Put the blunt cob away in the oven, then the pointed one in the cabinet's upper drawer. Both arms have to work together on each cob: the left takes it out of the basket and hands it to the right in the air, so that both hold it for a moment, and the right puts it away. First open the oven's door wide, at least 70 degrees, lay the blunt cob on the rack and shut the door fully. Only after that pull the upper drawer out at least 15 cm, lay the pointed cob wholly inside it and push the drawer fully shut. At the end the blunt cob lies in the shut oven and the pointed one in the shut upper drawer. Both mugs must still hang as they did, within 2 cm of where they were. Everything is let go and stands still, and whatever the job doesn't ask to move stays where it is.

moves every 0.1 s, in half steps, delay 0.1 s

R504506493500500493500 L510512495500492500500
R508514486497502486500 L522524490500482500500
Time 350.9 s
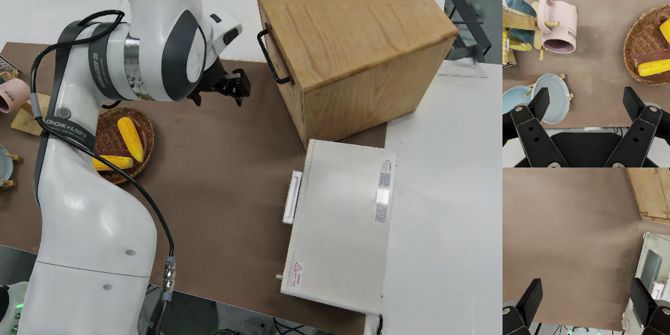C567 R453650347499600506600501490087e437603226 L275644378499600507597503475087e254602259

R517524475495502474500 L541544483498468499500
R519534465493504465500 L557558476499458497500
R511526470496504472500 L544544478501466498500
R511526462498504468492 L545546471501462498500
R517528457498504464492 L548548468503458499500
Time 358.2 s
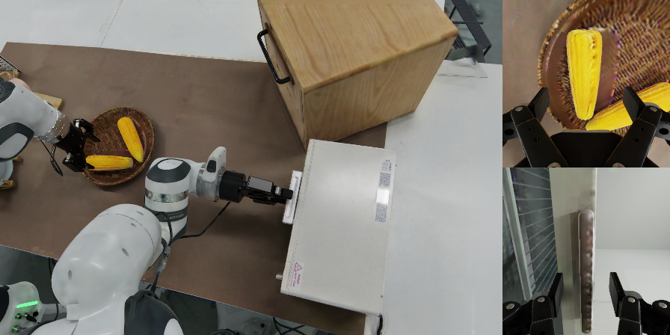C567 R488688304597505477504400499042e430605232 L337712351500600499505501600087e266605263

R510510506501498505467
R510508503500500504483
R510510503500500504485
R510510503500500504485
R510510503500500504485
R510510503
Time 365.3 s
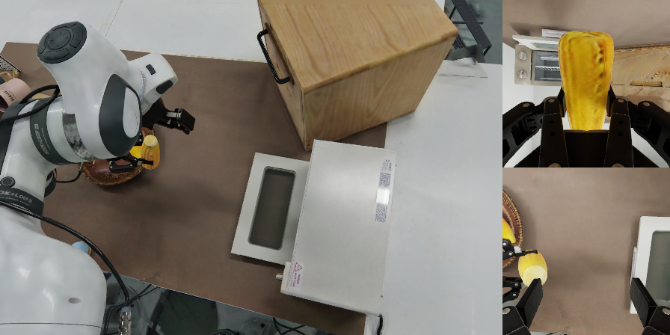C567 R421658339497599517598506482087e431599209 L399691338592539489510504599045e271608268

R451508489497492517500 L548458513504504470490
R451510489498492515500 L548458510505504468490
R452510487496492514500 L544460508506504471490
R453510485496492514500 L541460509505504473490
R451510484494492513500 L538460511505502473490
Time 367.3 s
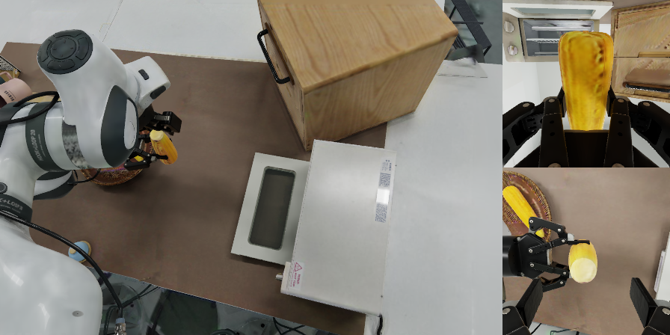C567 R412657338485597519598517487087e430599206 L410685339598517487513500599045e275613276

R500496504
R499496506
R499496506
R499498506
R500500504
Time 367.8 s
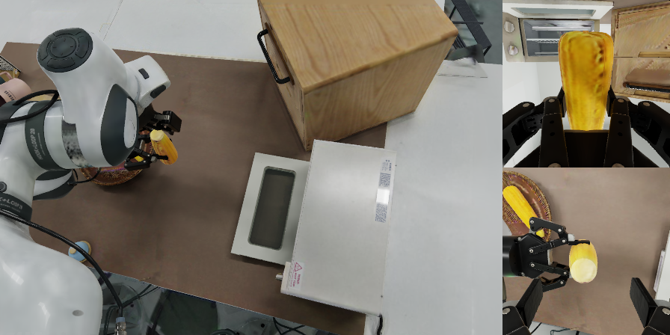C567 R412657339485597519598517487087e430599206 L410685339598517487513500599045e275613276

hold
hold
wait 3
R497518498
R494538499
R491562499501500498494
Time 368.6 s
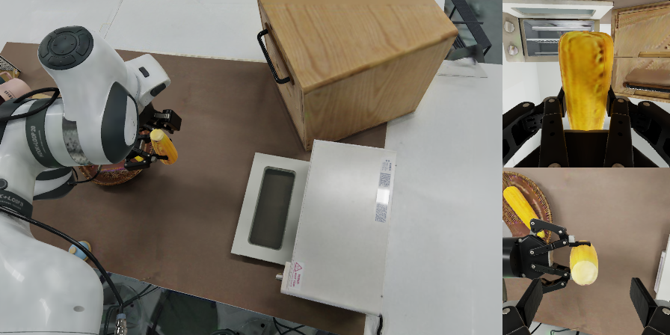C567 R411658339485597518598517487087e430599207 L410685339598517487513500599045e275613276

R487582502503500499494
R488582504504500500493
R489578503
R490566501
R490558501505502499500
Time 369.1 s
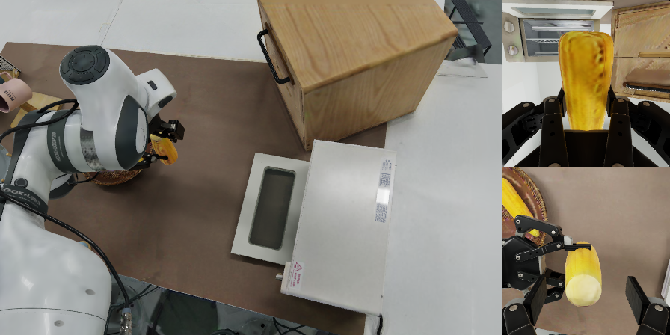C567 R409671339485597516598517487080e430599209 L410685339598517487513500599045e275613276

R493540500507500500500
R495524501507500500500
R497514501507502500460
R497508501507502500460
R497508501507500500460
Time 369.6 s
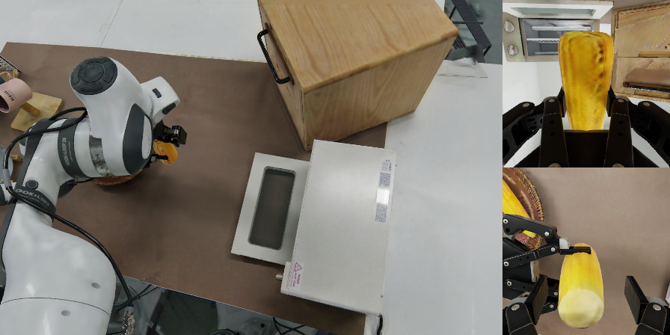C567 R409675339485598516598517487070e430600209 L410685339598517487513500599045e275613276

R497508501507500500460
R504508498507500497460
R509506496504502498461 L501496498
R509504496504502498461 L504494498
R511504497501502498461 L503492499
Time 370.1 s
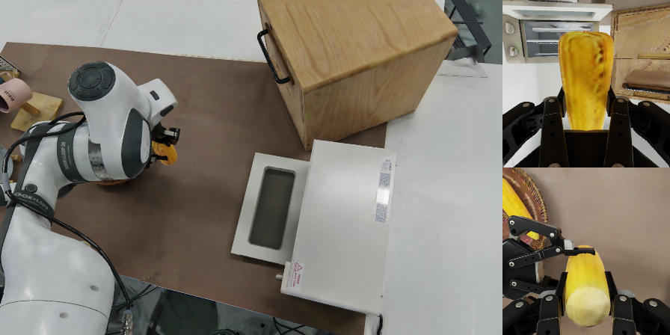C567 R407675340484597519598518488039e430599209 L409686339598518487513500599045e275613276

R510504499 L503492499
R510504499 L502492501
R509504501 L501492503
R508504502 L501492503
R506504501 L501492503
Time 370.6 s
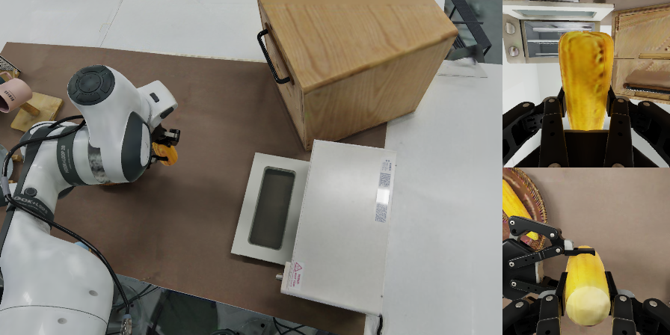C567 R408675339485597520598518488039e430599207 L410686339598518487513500599045e275613276

R506504501 L501494503
R506504501 L501494503
R506506501 L501494503
R506506501 L499494502500500500534
R506506501 L499496502498500499534
R506508501 L499496502498500499534
R503506502 L499502502497500501526
R492494505 L498516499497500501514
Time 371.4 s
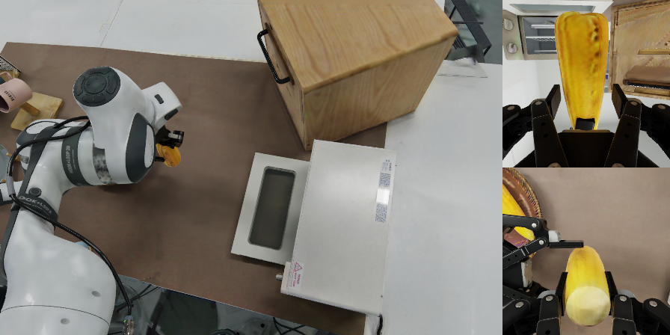C567 R410677339485597519597518486039e430599207 L410682339598517488513499599070e274612275

R487488506 L498526499
R487486506 L499528497
R489488507 L500524500
R492490505 L502516501
R495494504 L502508501
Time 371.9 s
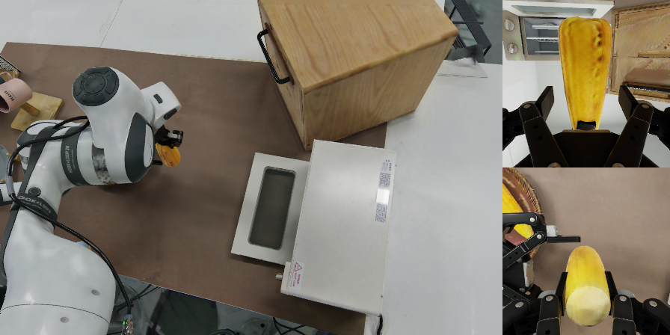C567 R409676339485597520598517487039e430599208 L409685339598517487513501599078e274613276

hold
L502496501
L502494501
R509506494491494495490 L482492503502500504500
R516510489487490490490 L461488507503500507500
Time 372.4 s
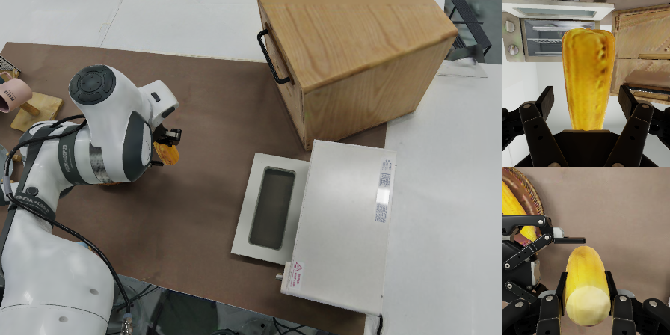C567 R408676340486597520598517488039e430599208 L409686339598517487513501599078e274613276

R522514483481482486490 L433484511505500515500
R526516481475478483490 L409482511505500519500
R525514482477478484490 L409482503502500520500
R528516482474476482490 L406484508505504526500
R530518481470474480490 L406488516509506531500
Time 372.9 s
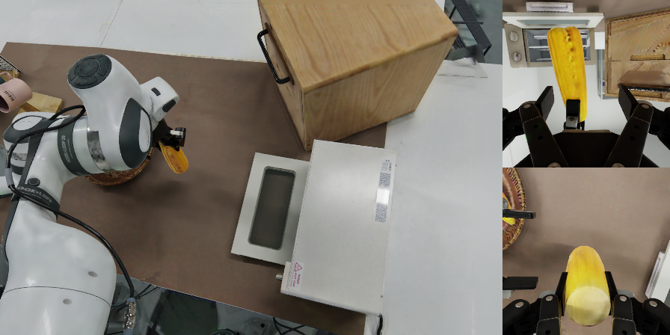C567 R413679337494600508600506497039e430600213 L399684344596525488514497599078e271610273

R524512484475478483490 L425492515507504527500
R524514484474476482490 L429494525511506528500
R529516480470472480490 L432498531514508532500
R532518475468470476490 L428498541516510535504
R534520474464468474490 L428492552518510536500
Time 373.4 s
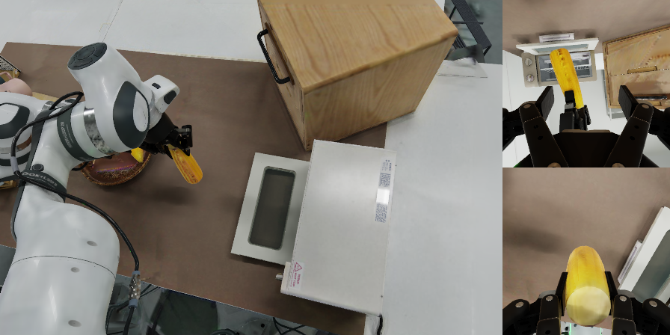C567 R420683332510599489599491514039e430602222 L384685350588546486522489597078e267607269

R534520474464466474490 L430490558520510536506
R533520476463466475490 L431490559520510536500
R533518476463466475490 L438494556520510536500
R534518474462466474490 L441496555519512535500
R534516474463466473490 L448502550519512535500
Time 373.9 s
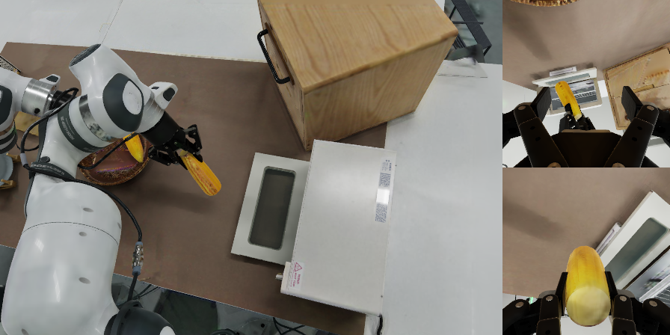C567 R428687328532591473591479537039e429605231 L370685361573567487534480592084e265607270

R534516474463468473490 L453508551519514535500
R535516472462468474490 L461516549517516534500
R535516472462468474490 L468520546517518534500
R535516472462468474490 L477526542515518533500
R535516472462466474490 L483530539514520534500
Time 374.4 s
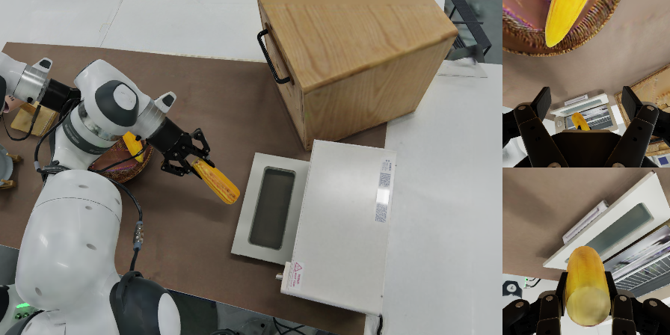C567 R436692323554575463576475560039e426608238 L360689368555583489551477583084e266609273

R535516470462466474490 L489534533514522534500
R537518466463466473490 L493538531515522533500
R540520461463468473490 L497540528514522532500
R539520458461468472490 L499542525514524532500
R540518457461466472490 L499540525514524532500
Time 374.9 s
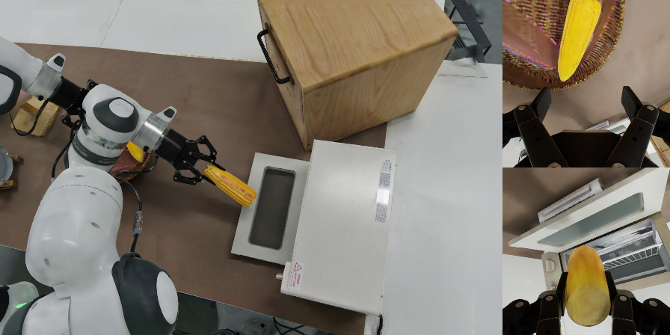C567 R443696321574555462557478579039e424611243 L355698372534593490568483571084e269612278

R540516457461466472490 L499540525515526533500
R540516457463466473490 L499538525516526531500
R538514457463470475490 L499536525516524528500
R530508462470476480490 L503524523513520522500
R526504464475480483490 L504518521510516518500
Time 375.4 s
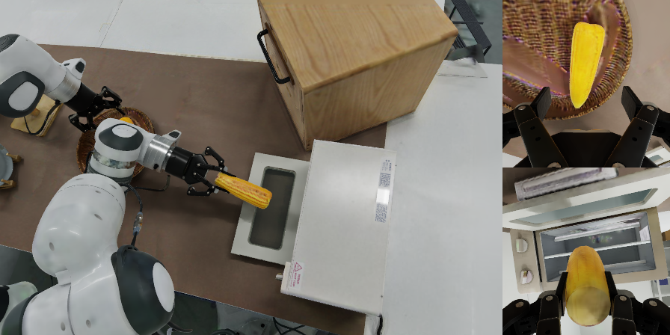C567 R449700317588536468539486591039e422613245 L353706374515599494580491559084e274616282

R521502469479482485490 L503512518508514517500
R520500470479484488490 L504510516508514514500
R519500469479486488490 L507508516509512512500
R514498473483488490490 L509504512506510509500
R514498473485490491490 L509504512506510509500
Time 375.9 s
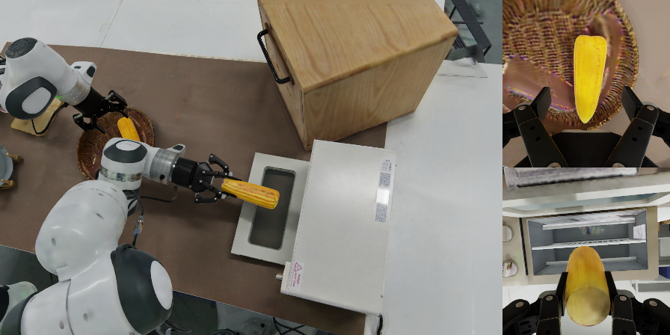C567 R453702315593525474529493596039e421613245 L351711376506600497586497552084e276618284

R514498473483488490490 L506504513507510511500
R513498475485490491490 L507504511506508509500
R510498476488492493490 L510500511506506506500
R505496477491496495490 L513496510505504503500
R503494480495498497490 L513492510
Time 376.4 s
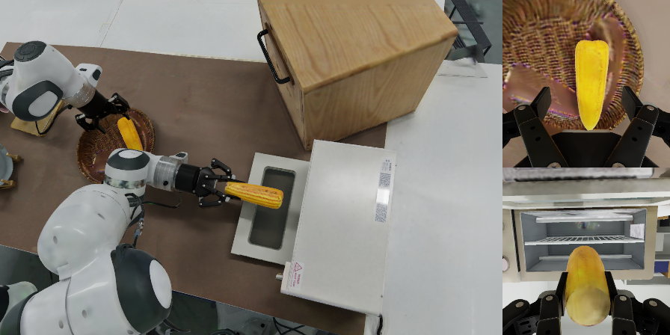C567 R455703314596519478523498597039e421613245 L350713376501600498588500548084e278619285

R501492482 L513490510
R501492482 L514490508
R501492482 L514490508
R501492482 L513492506
R503492488 L508496502
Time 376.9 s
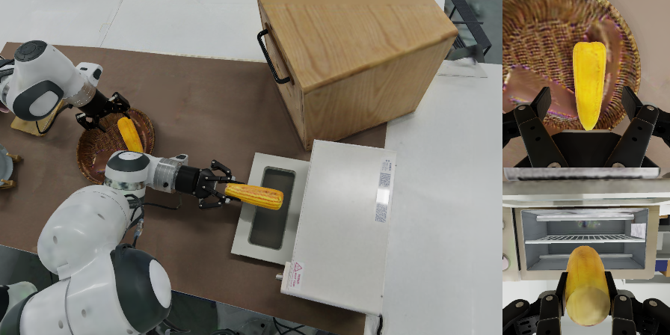C567 R455703312596517478523499597039e421613245 L352712377500600500589500546084e278619285

R503492490 L503500502
R503492495
R504494498
R503496499
hold
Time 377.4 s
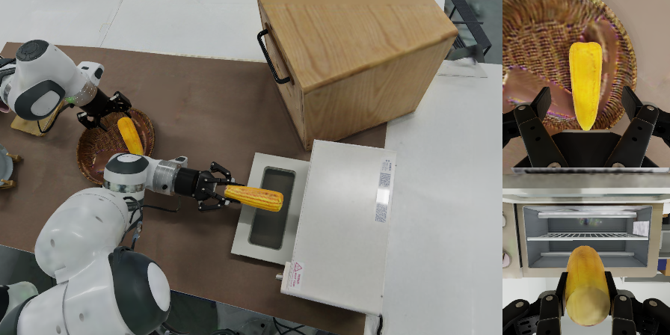C567 R455701311596517478522500597039e421612244 L352712377500600500589500546084e279620285

R502504501
R502506501
R499506502
R499506502
R499506502
R499506502
R499506502
R499506502
R525506497
R550506491
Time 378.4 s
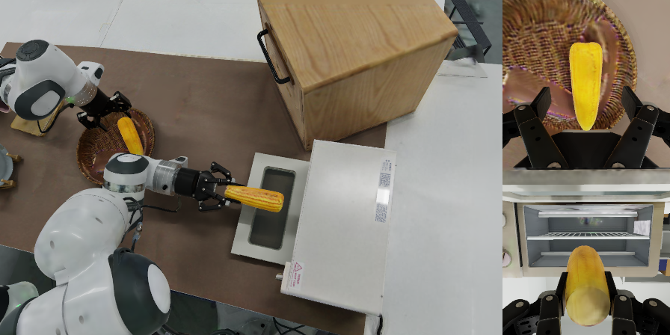C567 R455702311596517478522500597039e422612243 L352712377500600500589500546084e279620285

R577502486
R594498480
R577494481
R576490478
R579490478
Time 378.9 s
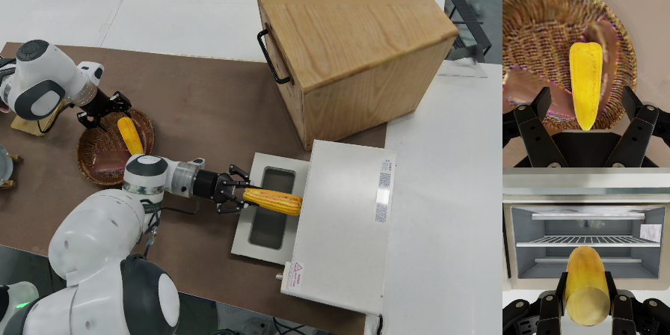C567 R469703308596517476524500597039e426610241 L352712377500600500588500547084e279620285

R565490481
R589492477
R605496473
R583496478
R578494479
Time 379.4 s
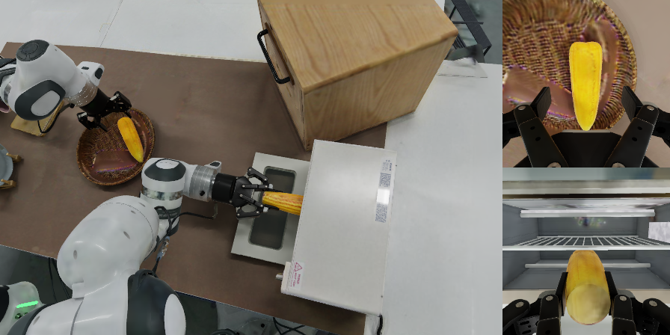C567 R483703305596516477524500597039e429608237 L352712377500600500588500547084e279620285

R576494478
R561494484
R572494481
R580494481
R563496485
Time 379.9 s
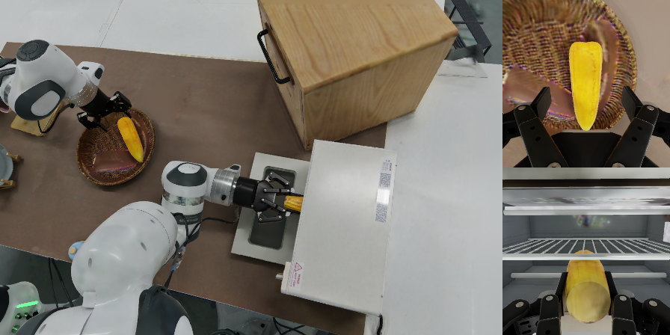C567 R495703302596516477523500597039e432606235 L352712377500600500588500547084e279620285

R559498484
R550498486
R548500490
R549500488
R536500491499498502529
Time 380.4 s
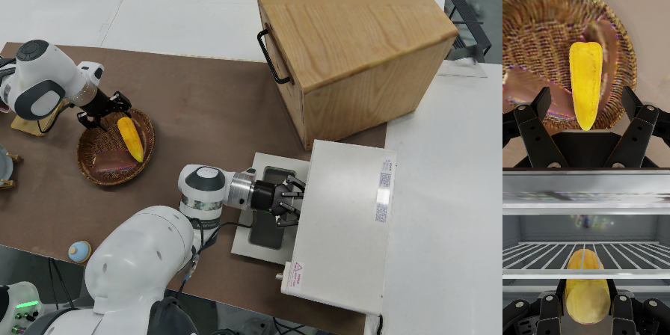C567 R506703299596516477523500597039e435605233 L352712377500600500588500547084e279620285

R522500495501498503529
R511500497501498503529
R505498499502498501520
R506494501502498501507
R506492501
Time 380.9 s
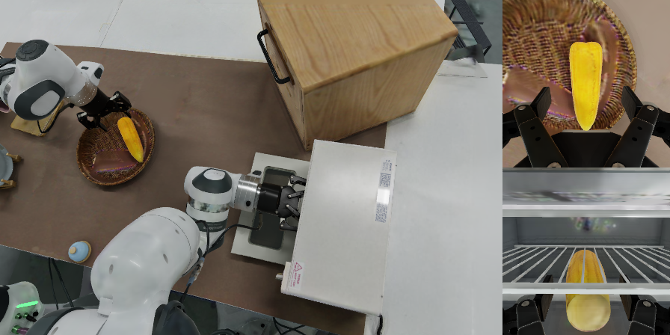C567 R508704299596517478522501597068e436605232 L352712377500600500588500547084e279620285

R504492500
R503494499
hold
hold
R496500502
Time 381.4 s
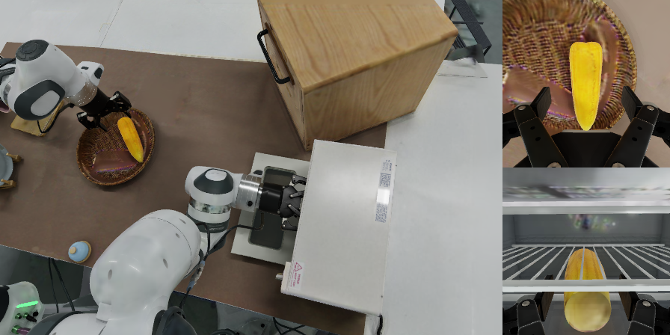C567 R509703299596518478522500598068e436605231 L352712377500600500588500547084e279620285

R496500502
R471500508
R446498512
R422496516
R405494515500506500500
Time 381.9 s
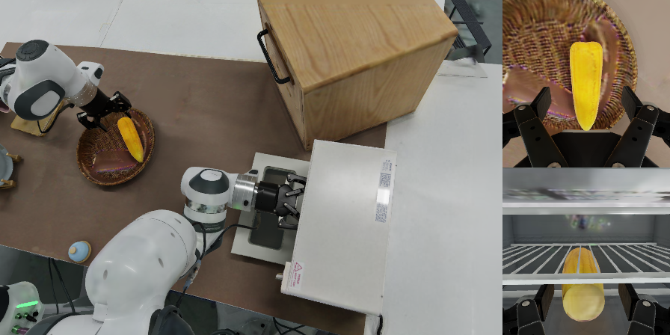C567 R504703301597518482519500598068e434605231 L352712377500600500588500547084e279620285

R397490515499508497500
R421490511501510498500
R428496519514516497500
R432504527528522496500
R437510534541526494500
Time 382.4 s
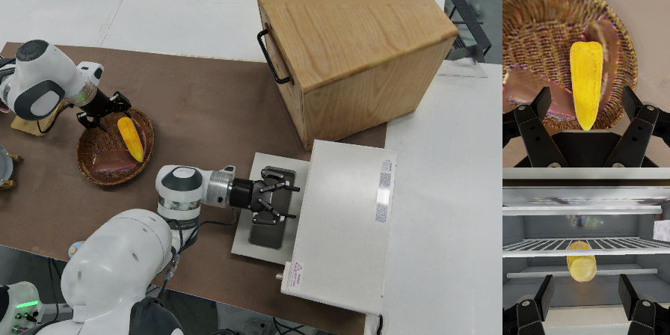C567 R489701305596519482519495598068e431605232 L352712377500600500588500547084e279620285

R443518540548528494500
R448522539550530495505
R454524537553530494505
R454524537553530494507
R454524537553532494500
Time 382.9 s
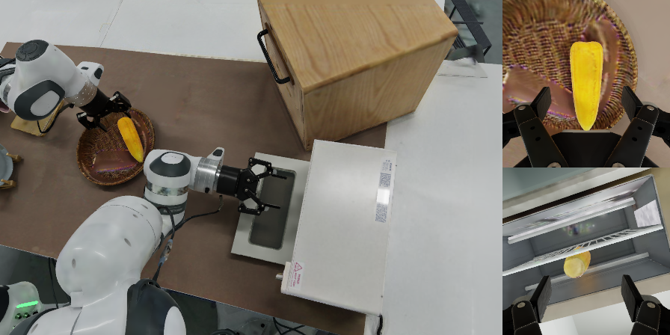C567 R482702311595524480528468591073e429607236 L352712377500600500588500547084e279620285

R452524536553532494500
R450524535553532494500
R450526535551532496500
R450526535551530496500
R450526535551530496505
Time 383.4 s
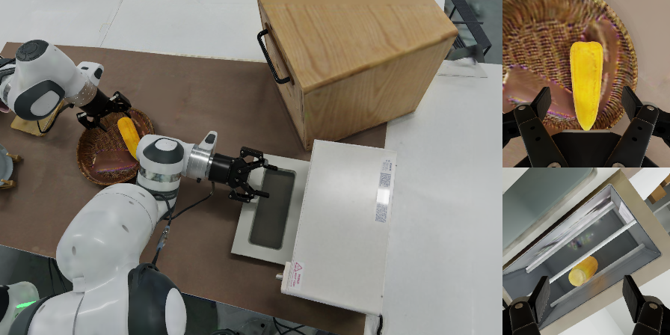C567 R476704319593531478537439571075e428609241 L352712377500600500588500547084e279620285

R449528537551530496505
R449530537551532496506
R449532537550532498500
R449532537552530499500
R451534538552530499500
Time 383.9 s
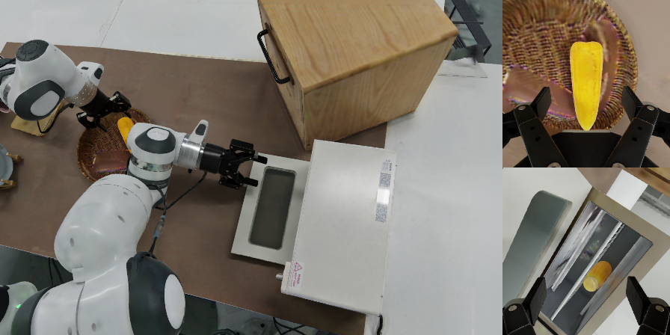C567 R468705327591537479542418539081e426612245 L352712377500600500588500547084e279620285

R451534538552530499500
R450536540552528499500
R452540541551528501506
R455544540550528502506
R469560528538524502506
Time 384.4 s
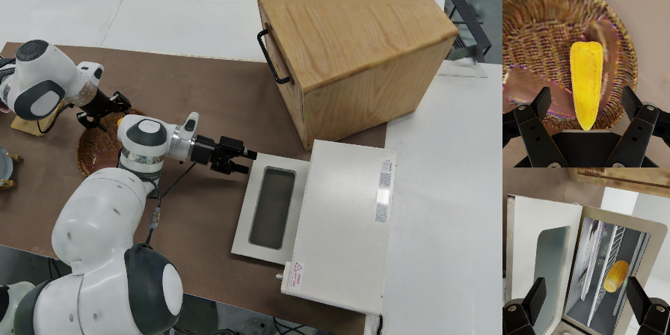C567 R462706333589541482543410508084e424614247 L352712377500600500588500547084e279620285

R482572517526520504500
R490578508515516502500
R495572504510514503500
R496564502505512503500
R499554502502512504500
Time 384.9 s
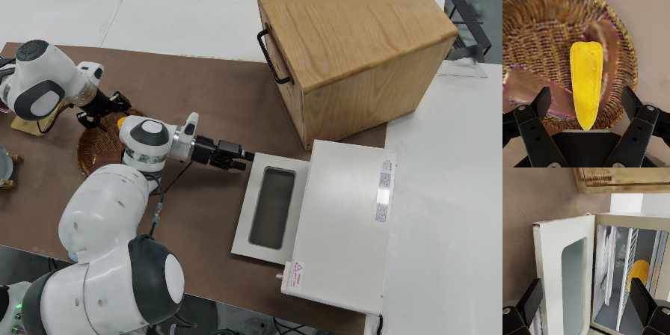C567 R460714336588544483543410493087e424617251 L352712377500600500588500547084e279620285

R499548502502510504500
R499546502501510503500
R498546499501510503500
R498548499501510503500
R498546499501510503500
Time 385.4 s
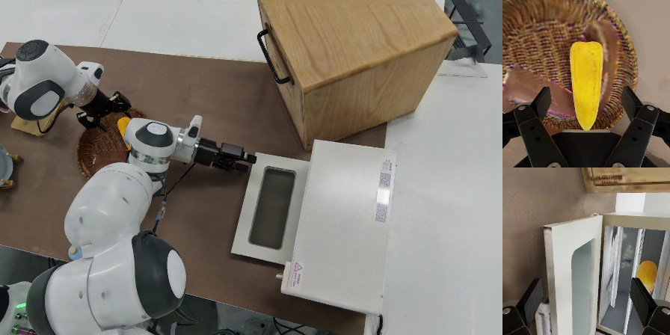C567 R461717336588544483543410492087e424618253 L352712377500600500588500547084e279620285

R497540501501508503500
R497534501502508501500
R497530501502508501500
R497528501502508501500
R497528501502508501500
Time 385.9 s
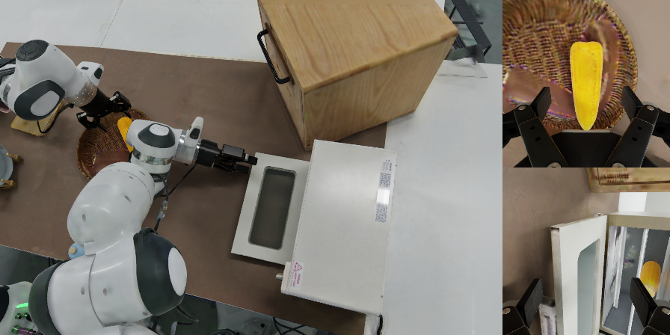C567 R461719336588544483543410492087e424619254 L352712377500600500588500547084e279620285

R497524501501508503500
R497518501501508503500
R498510499501506503500
hold
R498498496
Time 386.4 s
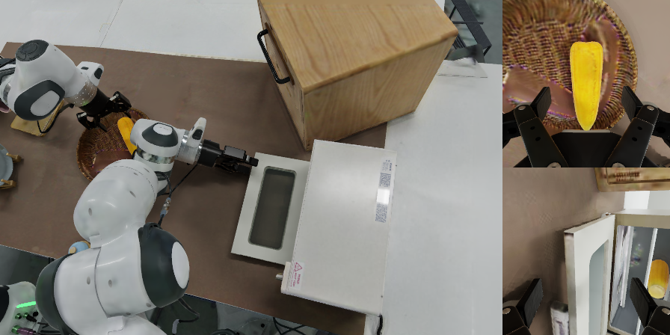C567 R461723337587545481544411490087e424621256 L352712377500600500588500547084e279620285

R496494495
R497494493
R499496495
R499494495
R501494494
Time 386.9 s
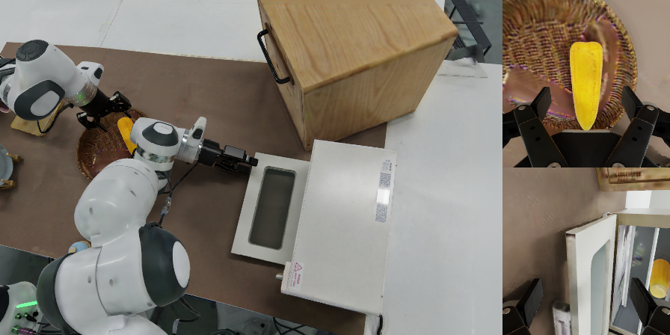C567 R461723337587546480544411489087e424621256 L352712377500600500588500547084e279620285

R501496494
R502496497
R502496497
R501496498
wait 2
R518498494
R537498490
R553494486
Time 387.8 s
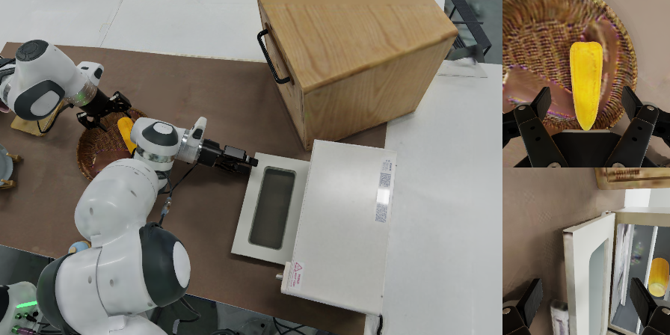C567 R462722336587545479544411489087e424620256 L352712377500600500588500547084e279620285

R563490485
R555458491
R542428497500492500500
R537400501499490502500
R543382498500490500500
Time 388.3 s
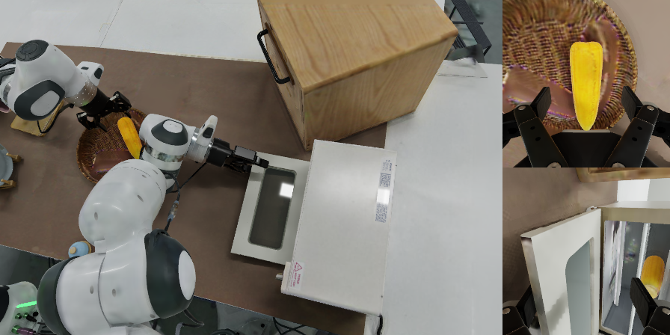C567 R469716333586546477544411488087e428617251 L352712377500600500588500547084e279620285

R561372492498492499500
R573372488499492497500
R590384482498492496500
R601394480498492496500
R605414477498492496500
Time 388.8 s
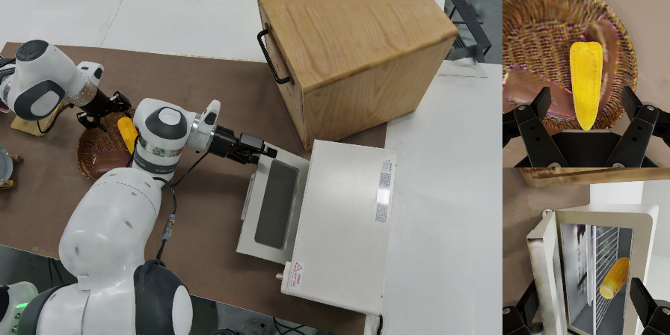C567 R478697332585547478545412487087e430610242 L352712377500600500588500547084e279620285

R604432479498492496500
R589452484497492498500
R581466486497490498500
R576474490497490498500
R568484492497490498500
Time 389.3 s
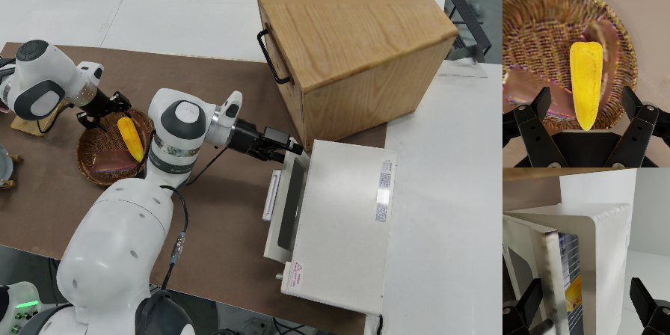C567 R495685327585546477544411487087e434606234 L352712377500600500588500547084e279620285

R562490493497490498500
R553496497497490498500
R545498499497488498500
R537500501498488499500
R533502504498488499500
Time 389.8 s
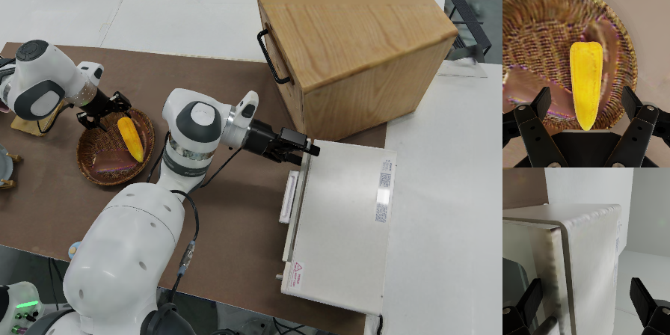C567 R503684325586546476544411487087e435605232 L352712377500600500588500547084e279620285

R527502505498490499500
R525502506498490499500
R522502506498490499500
R522502506498490499500
R500494512498490499500
R476488516497490498500
R449478525497488498500
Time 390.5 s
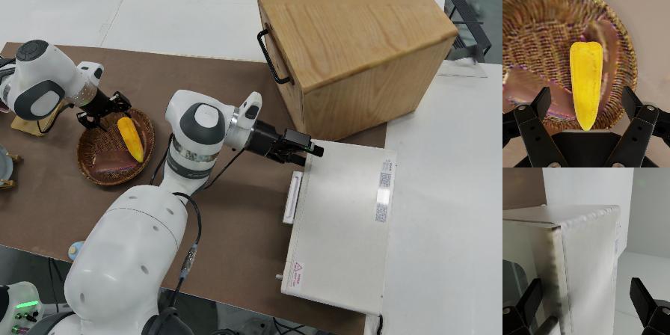C567 R503683325586546477544411487087e435605231 L352712377500600500588500547084e279620285

R425470534497488498500
R414466534497488498500
R417464548498480496493
R424464559499472495493
R442468556499472495493
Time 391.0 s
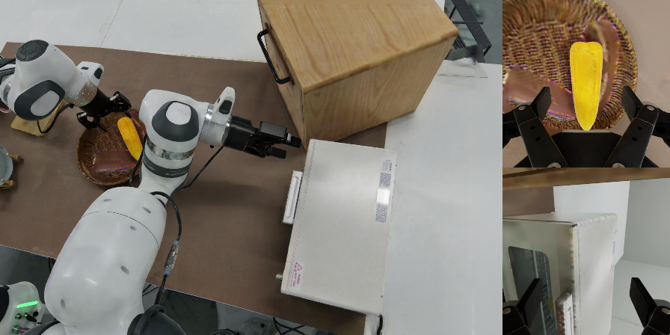C567 R489679331588545486544411490080e432604230 L352712377500600500588500547084e279620285

R451464566499464490493
R455462578500458488493
R465470570499462490493
R461472572499458490493
R456472576500454488493
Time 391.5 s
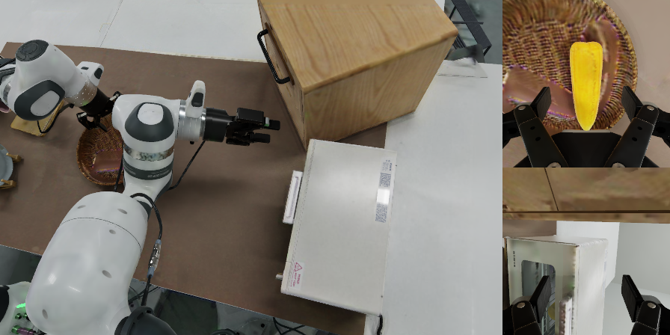C567 R480673341591541501541409496073e431604228 L352712377500600500588500547084e279620285

R463478564501460491493
R461478561499460490493
R460478558499460490493
R460478558499460490493
R470486542498468492500
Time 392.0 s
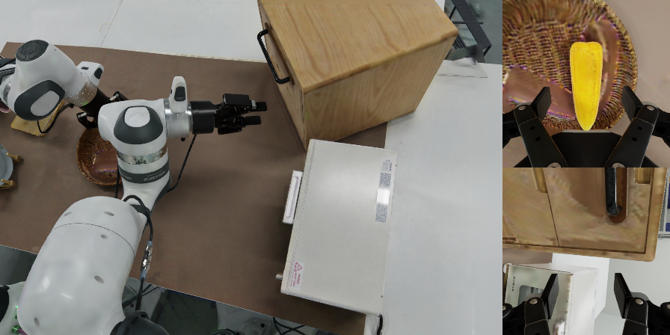C567 R473668353591535523536407502059e430603226 L352712377500600500588500547084e279620285

R473490537497472493493
R475492534497474493493
R475492534497474493494
R477492530497476493500
R479494527497478493500
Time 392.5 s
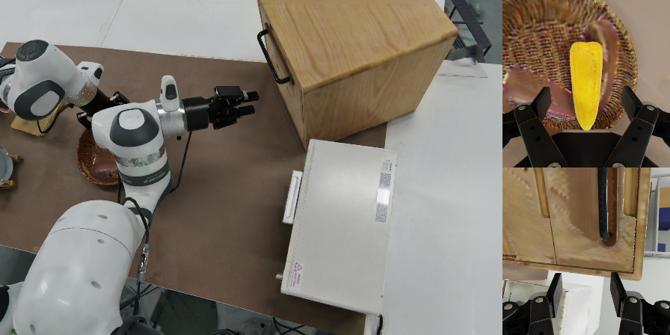C567 R470665357589533532533406505052e430603225 L352712377500600500588500547084e279620285

R480494525497480493500
R478496524496480495500
R478496524496480495500
R480496521496482495500
R485498517496484495500
